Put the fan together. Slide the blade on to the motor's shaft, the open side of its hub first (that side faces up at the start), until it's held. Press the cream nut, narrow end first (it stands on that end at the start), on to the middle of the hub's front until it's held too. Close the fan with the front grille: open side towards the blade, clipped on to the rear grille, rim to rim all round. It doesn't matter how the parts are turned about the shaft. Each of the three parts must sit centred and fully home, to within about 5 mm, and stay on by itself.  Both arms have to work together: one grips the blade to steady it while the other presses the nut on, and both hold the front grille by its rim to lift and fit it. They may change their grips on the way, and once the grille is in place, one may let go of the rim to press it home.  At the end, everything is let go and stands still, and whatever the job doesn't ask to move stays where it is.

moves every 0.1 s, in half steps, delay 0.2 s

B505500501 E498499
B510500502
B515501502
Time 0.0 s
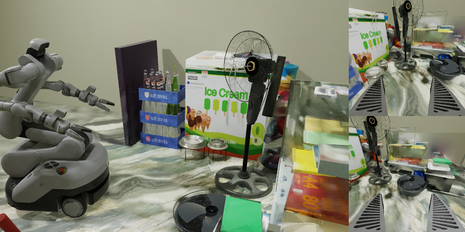C520 R378675653591542495495499400119e216624683 L384677777592538492491501400119e223621795 E500527

B519501502
B520501502
B521501502
B521501502
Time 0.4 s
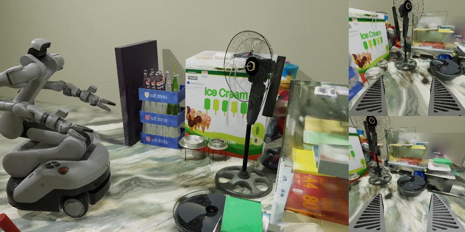C520 R382675653591542496496499400119e219624683 L387677777592538492491501400119e226621795 E500527

B521502502
B522502502
B522502503
B522502503
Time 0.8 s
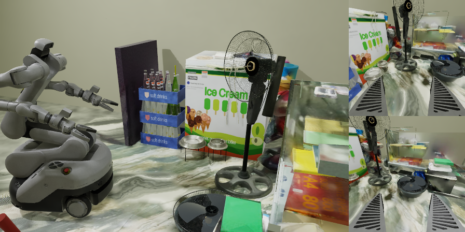C520 R387676653591542496496499400119e224624682 L392677777592538493492501400119e230621794 E500527

B522502503
B521502502
B521502502
B521503503
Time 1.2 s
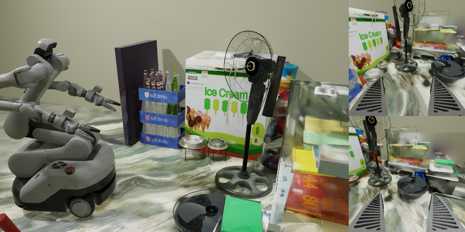C520 R392676653591542496497499400119e228624682 L396677778592538493492501400119e234621794 E500527

B521503503
B522503502
B522502502
B522502503
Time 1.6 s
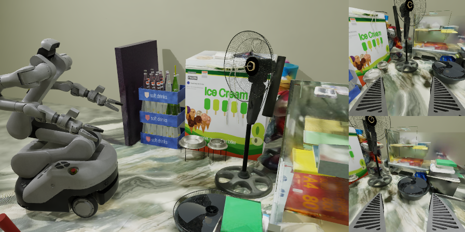C520 R397676654591542497497499400119e234624682 L401677778592538494493501400119e239621793 E500527

B522502503
B521502503
B521502502
B521502502
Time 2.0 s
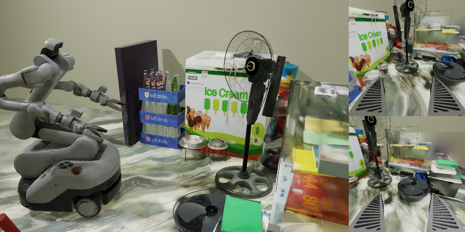C520 R403676654591542497497499400119e239624681 L406677778592538494493501400119e244621793 E500527

B521502502
B521503502
B522503503
B522503503
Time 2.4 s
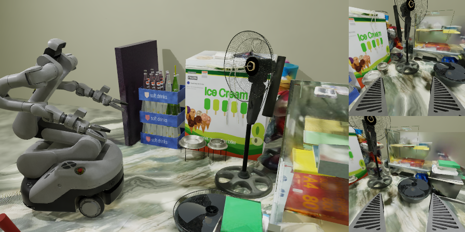C520 R407676654591542498498499400119e244624681 L410677779592538494493501400119e248621792 E500527

B522502503
B522502502
B521502502
B521502502
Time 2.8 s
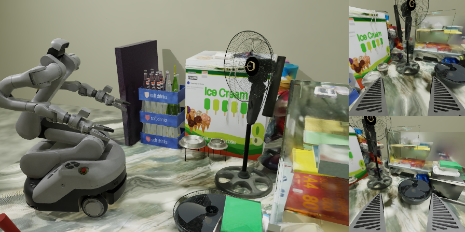C520 R413676655591542498498499400119e249624681 L415677779592538495494501400119e253621792 E500527

B521502502
B521502503
B522502503
B522502503
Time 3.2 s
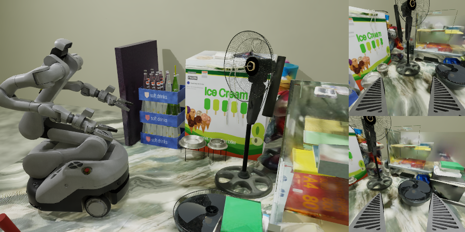C520 R418676655591542498499499400119e254624680 L420677779592538495494501400119e258621792 E500527

B522502502
B522503502
B521503502
B521503502
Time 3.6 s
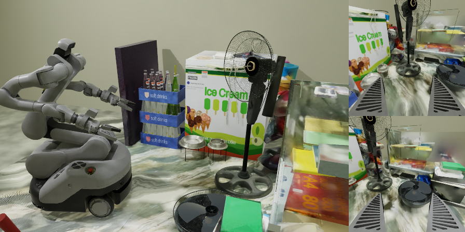C520 R423676656591542499499499400119e259624680 L424677780592538496495501400119e262621791 E500527

B521502503
B521502503
B522502503
B522502502
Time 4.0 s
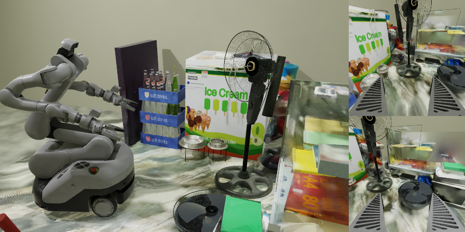C520 R428676656591542499500499400119e265624680 L429677780592538496495501400119e267621791 E500527

B522502502
B522502502
B521502503
B521502503
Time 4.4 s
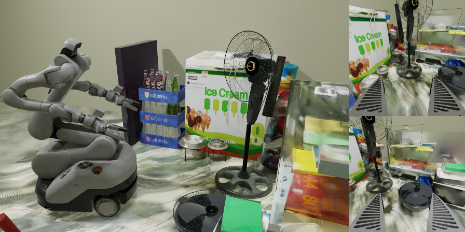C520 R433676656591542499500499400119e269624679 L433677781592538496495501400119e271621791 E500527

B521503503
B521503502
B522503502
B522502502
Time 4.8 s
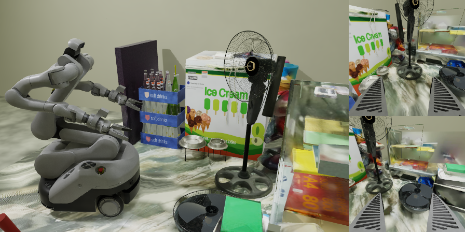C520 R438676657591542500500499400119e274624679 L438677781592538497496501400119e275621791 E500527

B522502503
B522502503
B521502502
B521502502
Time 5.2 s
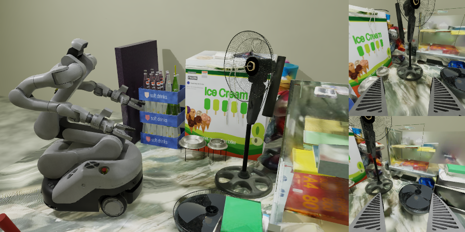C520 R443676657591542500501499400119e279624679 L442677782592538497496501400119e280621791 E500527

B521502502
B521502502
B522502503
B522502503
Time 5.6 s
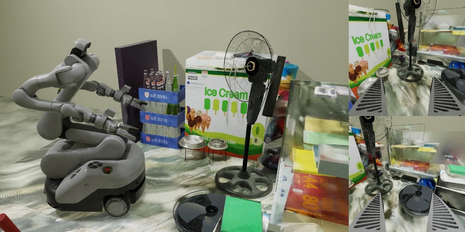C520 R448676658591542501501499400119e284624679 L447677782592538497497501400119e285621790 E500527

B522502503
B522503502
B521503502
B521503502
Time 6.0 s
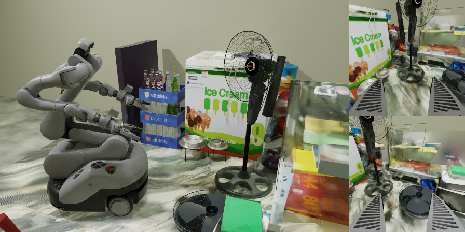C520 R454676658591542501502499400119e289624678 L452677783592538498497501400119e289621790 E500527

B521502503
B521502503
B522502502
B522502502
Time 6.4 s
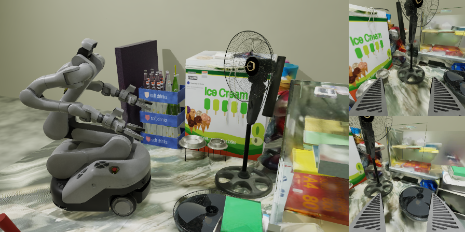C520 R459676659591542501502499400119e294624678 L456677783592538498498501400119e294621790 E500527

B522502502
B522502503
B521502503
B521502503
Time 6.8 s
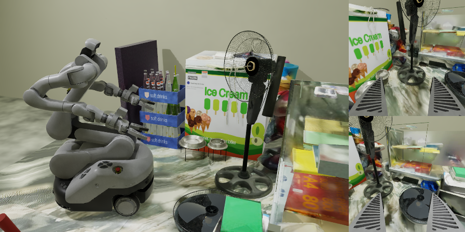C520 R465676660591542502502499400119e300624678 L461677784592538499498501400119e299621790 E500527

B521502502
B521502502
B522502502
B522503503
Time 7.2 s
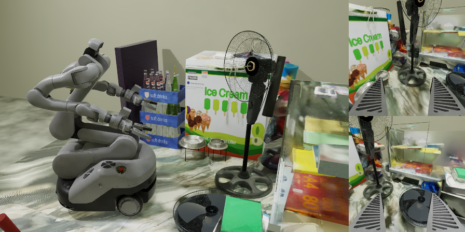C520 R469676660591542502503499400119e304624678 L465677784592538499498501400119e303621790 E500527

B522503503
B522503503
B522502502
B521502502
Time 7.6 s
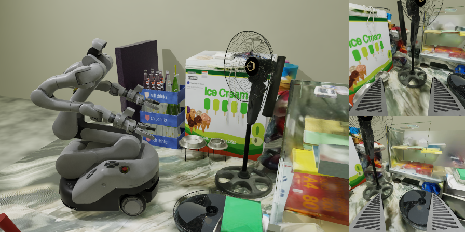C520 R475676661591542503503499400119e310624678 L471677785592538500499501400119e308621790 E500527

B521502502
B521502503
B521502503
B522502502
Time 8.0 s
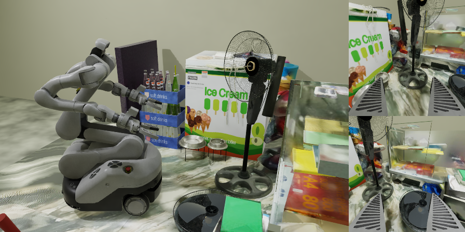C520 R480676661591542503504499400119e315624678 L475677786592538500499501400119e313621790 E500527

B522502502
B522502502
B522502503
B521502503
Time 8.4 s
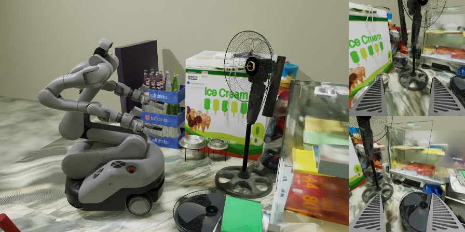C520 R485676662591542503504499400119e320624678 L480677786592538500500501400119e317621790 E500527

B521502503
B521502502
B521502502
B522503502
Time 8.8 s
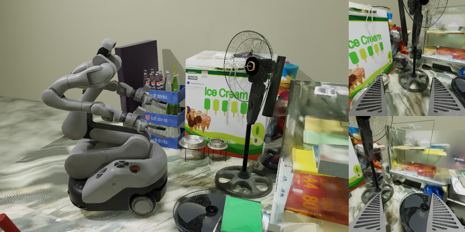C520 R490676663591542504505499400119e325624678 L484677787592538501500501400119e321621789 E500527

B522503502
B522503503
B522502503
B522502503
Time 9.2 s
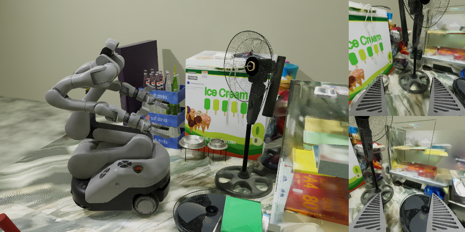C520 R495676663591542504505499400119e330624678 L489677787592538501501501400119e327621790 E500527

B521502502
B521502502
B521502502
B521502503
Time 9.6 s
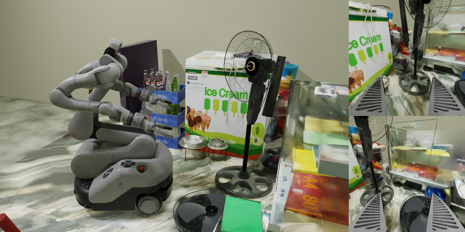C520 R501676664591542505506499400119e336624678 L494677788592538501501501400119e331621789 E500527

B522502503
B522502503
B522502502
B522502502
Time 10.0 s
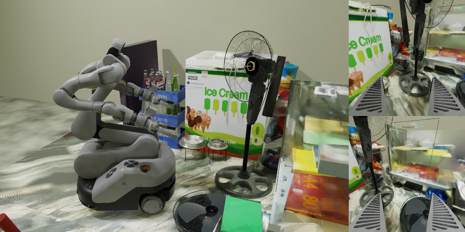C520 R506676665591542505506499400119e341624678 L498677789592538502502501400119e336621789 E500527

B522502502
B521502502
B521502503
B521502503
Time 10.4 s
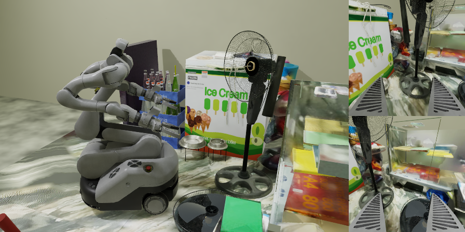C520 R511676666591542505506499400119e346624678 L503677790592538502502501400119e340621790 E500527

B521502503
B522502502
B522502502
B522503502
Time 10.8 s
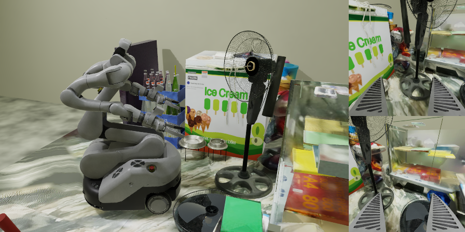C520 R515676666590542506507499400119e350624678 L507677790592538503502501400119e344621789 E500527

B522503503
B522503503
B522502503
B521502502
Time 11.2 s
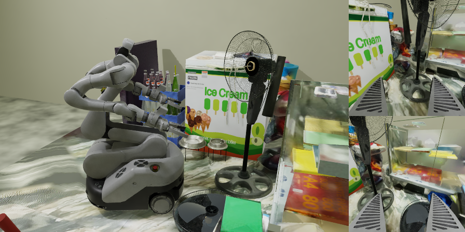C520 R521676667590542506507499400119e355624678 L511677791592538503503501400119e349621790 E500527

B521502502
B521502502
B517502502
B512502501
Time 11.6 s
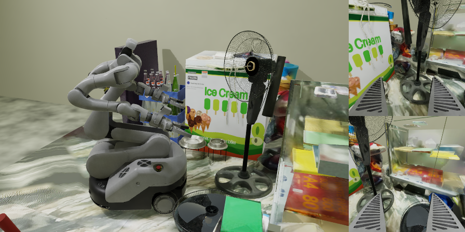C520 R526676668590542507508499400119e361624678 L517677792592538503503501400119e354621790 E500527

B507501501
hold
hold
hold
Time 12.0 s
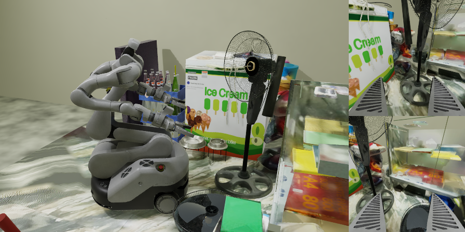C520 R529676668590542507508499400119e363624679 L519677792592538504503501400119e356621790 E499527

hold
E407525
E407525
E448512
E491501
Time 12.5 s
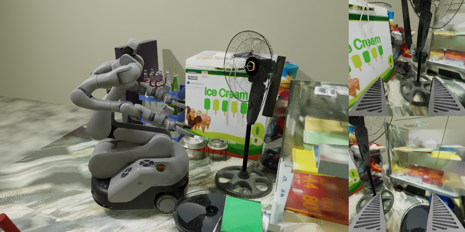C520 R529676668590542507508499400119e364624678 L519677792592538504503501400119e357621790 E490529

hold
hold
R505526486502502508500 L504496493501510498476
R512552472503506514500 L509494485503520497476
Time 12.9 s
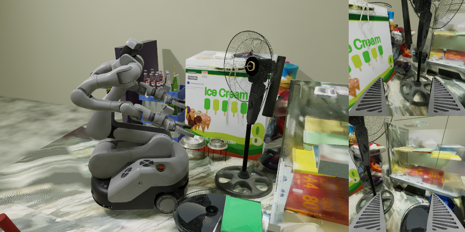C520 R529676668590542507508499400119e365626678 L519677792592538504503501400119e357621791 E482531

R519560469506506515500 L512492481503524495492
R515542476505504511500 L510492483501516496500
R515542478505506511500 L510492483503516495500
R516554471506508515500 L512490481503522495500
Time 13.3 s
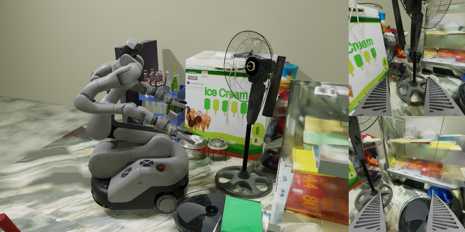C520 R531687663586551505505502400119e370635678 L520677790593537493491504401094e358622796 E482531

R519562467506508517500e553570483 L514490480503524495500
R517540475505506511500e539550482 L511490485503516497500
R517542477503504512500 L510490483503518495500
R518554471504506516500 L511492479503522495500
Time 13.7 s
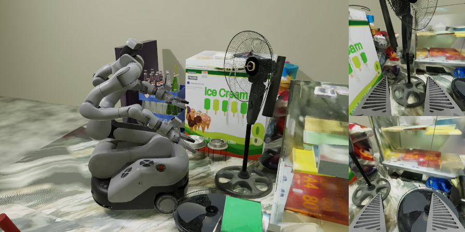C520 R534698657580560503499506400119e379647676 L521676787592536481477507403095e360624802 E482531

R521560468504508517500 L514490480502524493500
R518540479503506512500 L511488485501516494500
R518540479503506512500 L511490485502516493500
R518554471504508516500 L512490481502522493500e525508543
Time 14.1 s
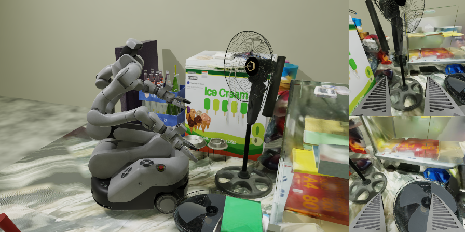C520 R536710651573568501494508401119e390657674 L523675784589534469464509407095e364626809 E482531

R520560466504510517500 L514488480502524493500e530512548
R519540477503508514500 L511490485502518493500
R519540477503508514500 L511490485502516493500
R518552471504508516500 L510488483502520491500
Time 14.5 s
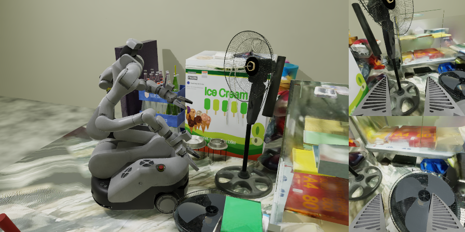C520 R538721646565576499488509401119e401664673 L524674781585532459453512412095e368628815 E482531

R521560468504510517500 L512488481501522489500
R517542475501508514500 L511490487502516491500
R519540475501508514500 L511488487502516491500
R517554467502510518500 L510488483502522491500
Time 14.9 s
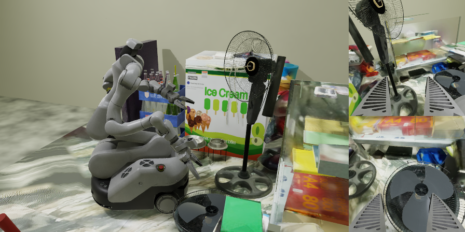C520 R541733640555583497480510403119e416670670 L525674778581528448442516420095e374632821 E482531

R517566451499512523500e566508426 L512488483501524489500
R515544459498508515500 L512488489502516491500
R517540467499508513500 L511488487502516491500
R518554471502510516500 L510488481500520490500
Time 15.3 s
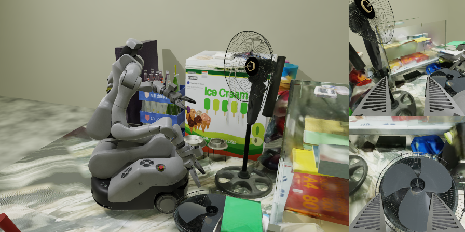C520 R543744635545589495473509404119e426672661 L526673775575525439434520428095e380635826 E482531

R521558468502512518500 L512486481501522487500
R519540477501508514500 L509488487501516489500
R518532481501506512500 L510488489500512492500
R514532480500508510500 L507490488498512492500
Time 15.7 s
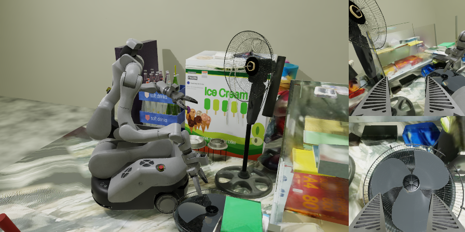C520 R545755628534594493465506407119e437672657 L528672772568522430426525437095e388638830 E482531

R512530483500506508500e533492475 L506490490500512492500
R511524487499506506500e523492470 L504490493501510494500
R507516478498506507500 L504492493499508494500
R508514484499504504500 L502494493499506496500
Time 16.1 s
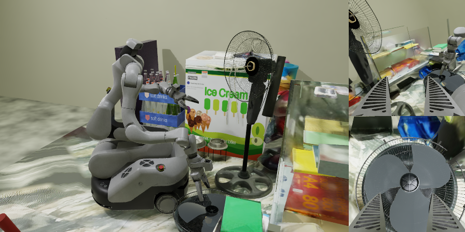C520 R547762626527596493461504408119e445672655 L529671771563519425423528443095e393640832 E482531

R509510494501502504500 L503492495499504496500
R506508492e509492477 L501492494
R504508493499502502500e503492472 L501494496499504496500
R502508483 L501496496499506496500e514494513
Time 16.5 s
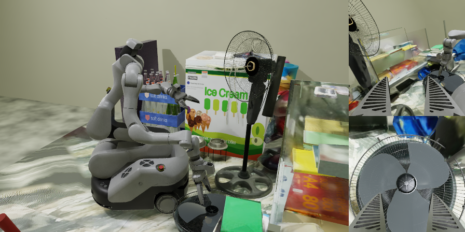C520 R548766624523597493459503409119e449670652 L529671770561518423422530445095e396641834 E482531

R501510485499502504500 L501494496e514492515
R504508493 L501494496
R505502497 L499496496
Re497496488 L499496496
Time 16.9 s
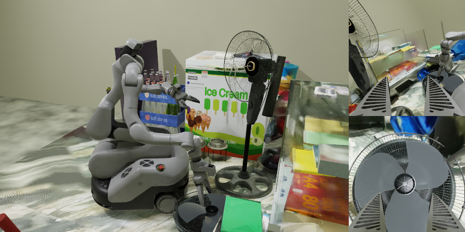C520 R548768622521597492457501410119e451669649 L530671770559517421421531447095e398641835 E482531

Re495498489 L500496498
R499500494 L500496498
R495502497 L500496498
R496502499 L498496499
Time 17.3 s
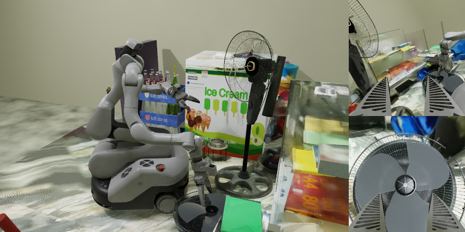C520 R549767622521597492458501409119e451669648 L530671769559517421421531447095e398640835 E482531

R496502499 L498496499
R496502499
hold
hold
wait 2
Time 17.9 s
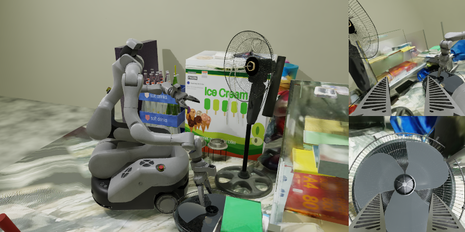C520 R548768622521597491457501410119e451669648 L530670769559516421421531447095e398640835 E482531

hold
R516526498500506500500
R530546495500510500500
R531536492500510500500
R529528493500506498500
R525530494500504498500
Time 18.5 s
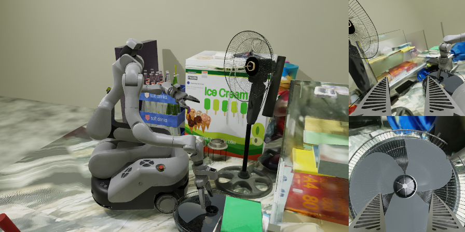C520 R551774621520598491454501411119e454669649 L529670769559516421421531447095e398640835 E482531

R521526493
R518516491500504500500
R515514494
R513512495e511494493
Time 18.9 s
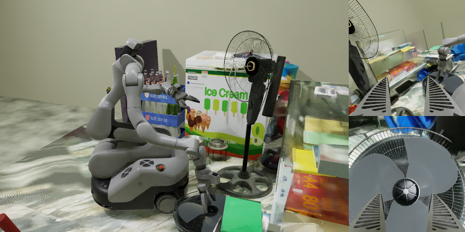C520 R554780620519598490451501413119e459668649 L529670769559516421421531447095e398640835 E482531

R509510496e506496492
R510506491
R509508496
R509508496
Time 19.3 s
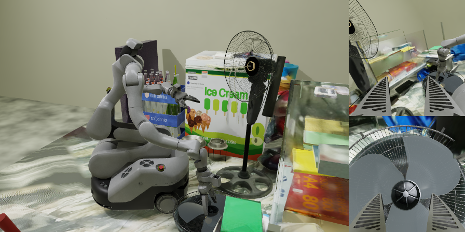C520 R555783620519598491450501413119e461667649 L529670769559516421421531447095e398640835 E482531

R509506496
R509504496
R507502496
R505498497
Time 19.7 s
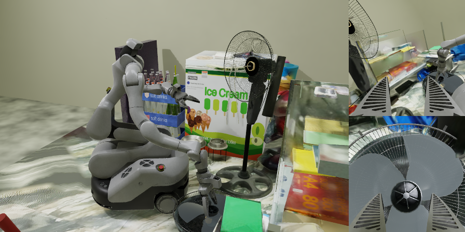C520 R556785620519598491450501413119e462667649 L529670769559516421421531447095e398640835 E482531

R505498497
R505498497
R505498497
R505496497
R505496497
R504498499
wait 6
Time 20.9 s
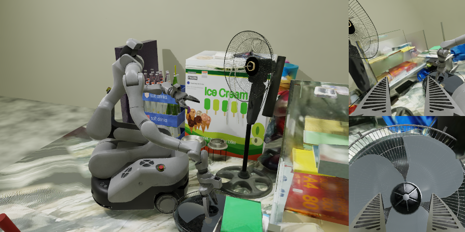C520 R557785619520598490450501413119e463666649 L529670769559516421421531447095e398640835 E482531

hold
R500500500500500500492
R500500500500500500492
R500500500500500500484
R500500502500500500484
R500500502500500500484
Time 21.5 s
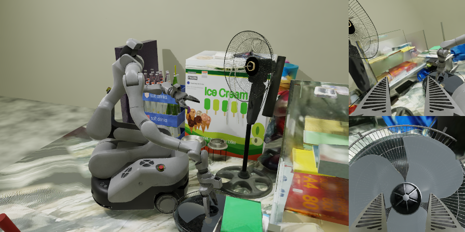C520 R557785619520598490450501413104e463666649 L529670769559516421421531447095e398640835 E482531

R500500500500500500484
R500500500500500500484
R500500500500500500484
R498500500500500500484
